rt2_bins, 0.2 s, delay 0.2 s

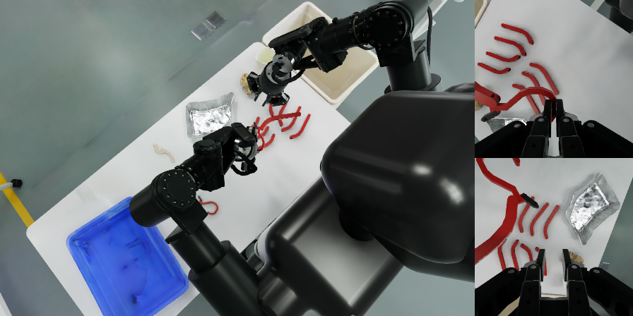R 368 -163 289, 15 12 -98, 95 26 17, 25. L 269 -50 249, -4 -38 -92, -62 74 -28, 8. Camera 112 169 1121, 19 -18 -96, -67 -74 0

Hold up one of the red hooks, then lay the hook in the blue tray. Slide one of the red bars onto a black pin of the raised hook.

0 143 118 124 127 117 155 178 126 133 132 117 125 126 255
